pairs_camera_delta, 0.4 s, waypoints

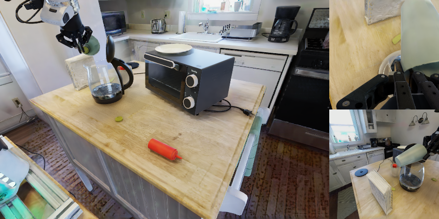R -353 -254 683, -15 45 88, 80 -46 37, 9. Camera 399, -4 -83 -55

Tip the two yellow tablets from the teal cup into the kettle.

position x=+0 y=-1 z=+21 rotation rx=-1.2 ry=+2.1 rz=+8.9 grip=-9
